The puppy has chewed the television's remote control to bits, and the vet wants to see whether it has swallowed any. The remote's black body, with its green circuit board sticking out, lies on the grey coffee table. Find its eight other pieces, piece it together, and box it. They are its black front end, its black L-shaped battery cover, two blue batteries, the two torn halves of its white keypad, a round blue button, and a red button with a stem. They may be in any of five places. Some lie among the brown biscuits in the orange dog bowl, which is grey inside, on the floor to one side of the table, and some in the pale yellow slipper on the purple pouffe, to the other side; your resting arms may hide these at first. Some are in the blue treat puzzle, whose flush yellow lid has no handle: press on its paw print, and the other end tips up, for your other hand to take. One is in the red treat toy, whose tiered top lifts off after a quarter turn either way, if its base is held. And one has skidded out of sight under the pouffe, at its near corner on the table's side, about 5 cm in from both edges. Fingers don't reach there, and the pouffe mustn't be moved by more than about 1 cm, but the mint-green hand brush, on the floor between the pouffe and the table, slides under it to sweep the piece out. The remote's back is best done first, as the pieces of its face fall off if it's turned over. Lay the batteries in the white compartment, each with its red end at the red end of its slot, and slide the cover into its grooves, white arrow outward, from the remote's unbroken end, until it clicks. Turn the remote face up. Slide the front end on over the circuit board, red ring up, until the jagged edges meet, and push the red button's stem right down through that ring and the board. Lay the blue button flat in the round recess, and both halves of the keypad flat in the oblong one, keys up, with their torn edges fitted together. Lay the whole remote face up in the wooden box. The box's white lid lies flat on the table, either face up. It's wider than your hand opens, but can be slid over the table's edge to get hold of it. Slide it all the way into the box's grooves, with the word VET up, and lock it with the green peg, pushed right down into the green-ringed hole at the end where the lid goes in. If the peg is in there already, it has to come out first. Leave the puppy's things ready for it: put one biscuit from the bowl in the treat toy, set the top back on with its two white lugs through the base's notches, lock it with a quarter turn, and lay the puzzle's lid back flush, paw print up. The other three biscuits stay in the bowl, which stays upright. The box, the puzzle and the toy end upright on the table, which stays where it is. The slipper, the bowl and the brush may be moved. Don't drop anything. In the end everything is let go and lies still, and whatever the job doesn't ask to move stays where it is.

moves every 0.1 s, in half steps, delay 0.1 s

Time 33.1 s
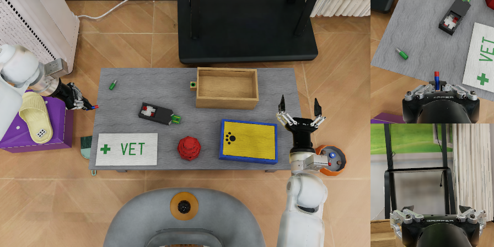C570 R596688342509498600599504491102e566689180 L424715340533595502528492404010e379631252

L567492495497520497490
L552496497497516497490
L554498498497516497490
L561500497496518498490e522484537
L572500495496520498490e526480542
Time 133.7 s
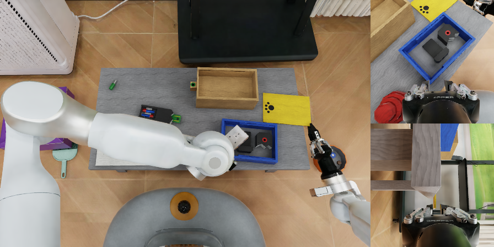C570 R620728329475500597499400499016e636646218 L538711298527594520564498423036e432616293

R506492466 L453504564500520503509e463442493
R505490470498500504500 L446504571503518506506
R500480480496502510518 L450504567501518504510
R497466491493502515518 L447502567501520504509e500408494
R496460496493500515512 L444502572503520506506e504420493
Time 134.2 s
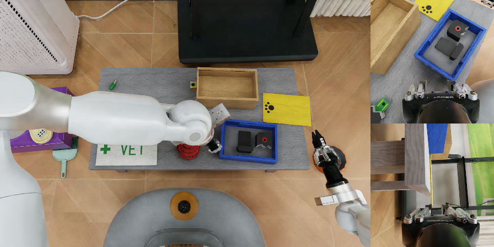C570 R622725322476501597504400503026e639640215 L529712311530594513547497412050e425603292

R494462500495500515517 L445502569503520506509
R494464500494502514515 L443504565501520504508
R494464503494502514510 L442504566500520503506e504456493
R496476501497500508500 L461502546501510501500e518452496
R491482503497500508514 L455500546504512504509
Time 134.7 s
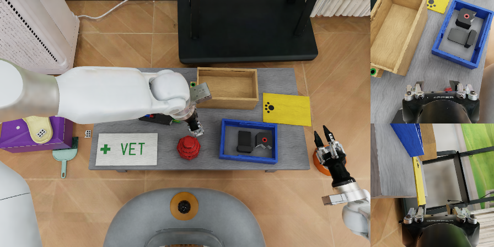C570 R622716322477504597516402508046e642630213 L517712325531595508529498404061e425590290

R489478503494502511514 L445504538501522504509
R490474504494502511510 L442504550501518504506
R484474507494502514508 L438502542500518503500e507474496
R480474508493504515506 L431502538500522503500e502478493
R480478508495502513505 L437504532503516506500
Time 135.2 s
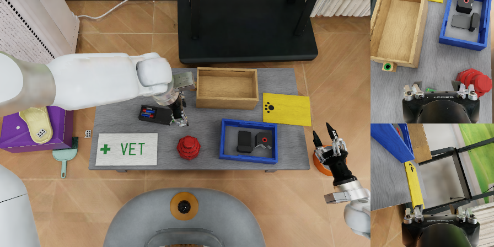C570 R620712323479508597526405513063e644624212 L505713332530595501510498401069e426584289

R477480508495502513500 L440504524503514503500
R474482511490504515500 L433504514500520503500
R473480512491504514500 L430502517500516503500
R471482513494504514500 L432502515501518501500e466508491
R469488513493504515500 L426502512501520501500e462512489
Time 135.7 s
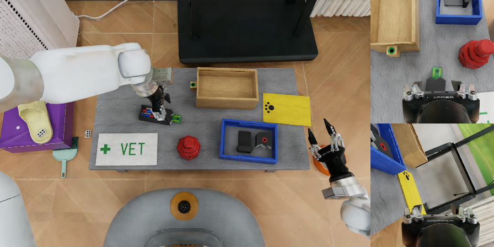C570 R615708324482513597538410519065e644618212 L490714336527596497492499400069e423582288

R467486515491504514500 L430504511499518501500
R459488517487506518500 L460504508499510501500
R446488521484508524500 L484504507
R446488521487506521500 L496504501
R456488517491506517500 L497504500
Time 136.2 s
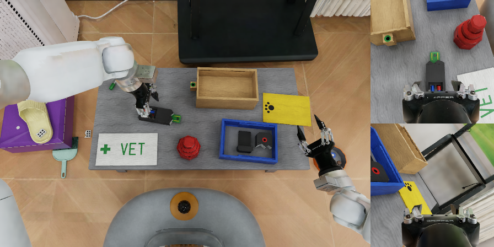C570 R606708328485523596554420527065e645616211 L480714337526596493482498402069e419583286

R463492513491506514500 L497502503
R459494509490506515500
R457494507488508514500
R459494506488508514500
R457492505487508515500
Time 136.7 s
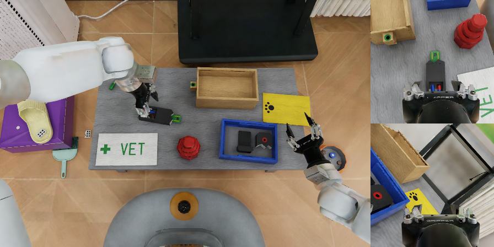C570 R598708330489532594566431531065e645616212 L479714337526596493482498402069e419583286

R458492502487508515500
R456490500487510515500
R459492498486510514500
R455492496486510514500
R456492495486512514500
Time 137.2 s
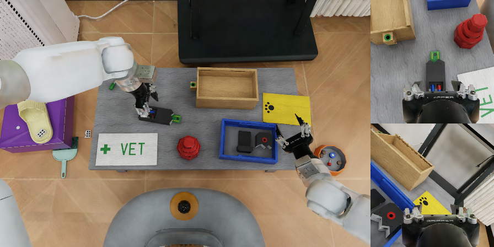C570 R590708328494544589577445533065e644617212 L479714337526596493482498402069e419583286

R456490492484512515500
R458490490484512515500
R459488489484514515500e496526498
R456490486483514514500e496532501
R457494481481514512500
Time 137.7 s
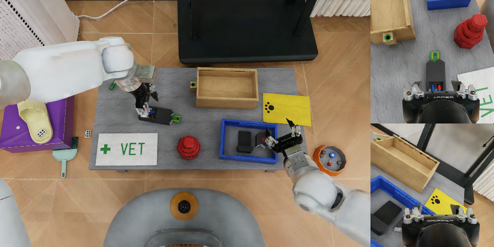C570 R582708325499558581587460529065e644621214 L479714337526596493482498402069e419583286

R458494479480514514500
R455488479480516516500
R454488478478520515500
R451490475476520515500
R450488476477520516500
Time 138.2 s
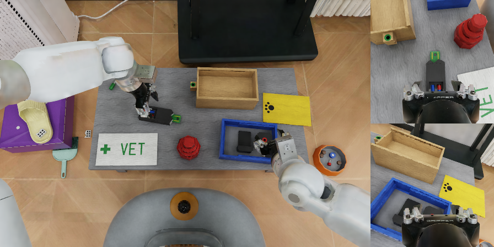C570 R573710316504576565595477520065e642630217 L479714337526596493482498402069e419583286

R457488481478518515500
R457490481480516514500e483528543
R465492486483516511500e486516546
R466494488483514511500
R473498489484514510500
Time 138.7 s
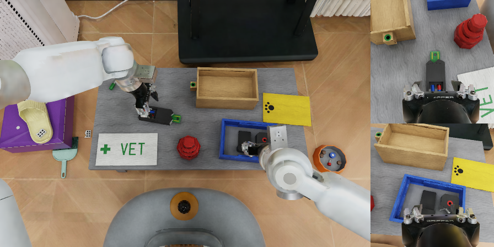C570 R563710308504589546599492507065e638638226 L479714337526596493482498402069e419583286

R479500492487514507500
R482502495489512505500e495488538
R484502498490510507500e499476537
R496502501491506503500
R497504503493506501500
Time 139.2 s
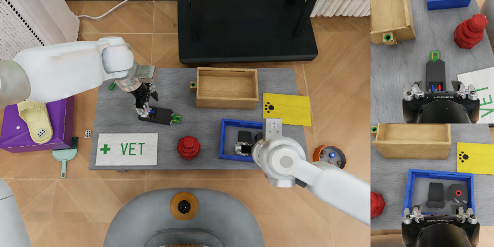C570 R558711305502594534600499497065e635639234 L479714337526596493482498402069e419583286

R494508503494506503500
R497512503493506501500e499480523
R500514503493506501500e499474528
R504510507494504500500
R504510504
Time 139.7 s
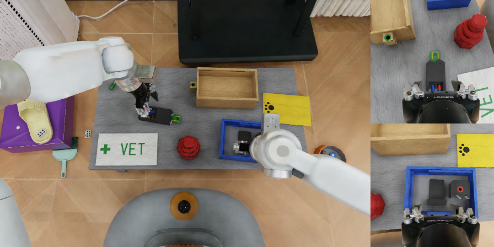C570 R558714304502596527600500492065e635637239 L479714337526596493482498402069e419583286

R500504506
Re500490511
Re500490511
hold
hold
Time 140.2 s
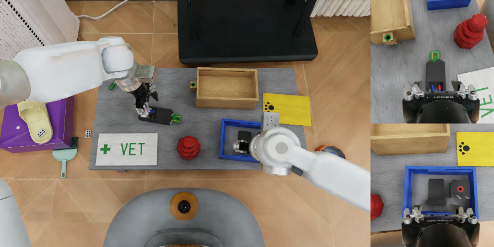C570 R558715305503596526600500492065e635636240 L479714337526596493482498402069e419583286

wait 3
R500518503499502499500 L503522500
R501532504 L506540500
R500536500 L509544497
R500526497e500490508 L507530499
R500522497e500486511 L504524502
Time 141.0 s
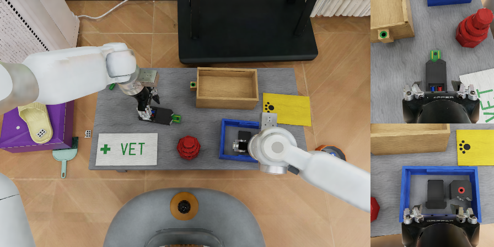C570 R558720306503597526600499490065e634637241 L480720337526596493482498402069e420587288

R503518503 L504522502
R504518502 L504522499e497520503
R501516501 L504518499e494518503
R499516499 L504516499
R499516499e498492510 L501514501
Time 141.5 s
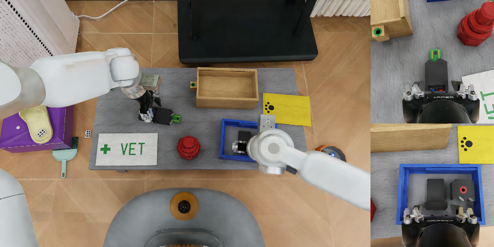C570 R559724306503597526600499490065e634636242 L481725337526596493482498402069e420591289

R499516499e500490511 L501516501
R501508501 L504510502
R501502501500502500460 L506506500503500500460
R499500501500500500460 L504502502503500500460
R497500500500500500460 L502500496500500500460
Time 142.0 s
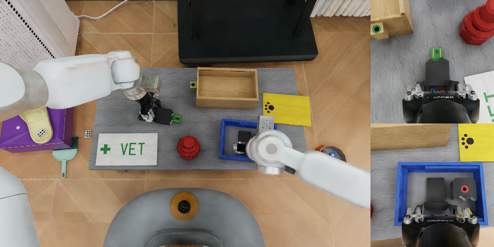C570 R559726306503597526599499490055e634635243 L481728338526596494482499402056e421593289

R497500500500500500460 L500500497500500500460
R499500499500500500460 L501500499500500500460
R499500499500500500460 L500500500500500500460
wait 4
R499466499 L507466499496496496490
R499430499 L514434495492492491490
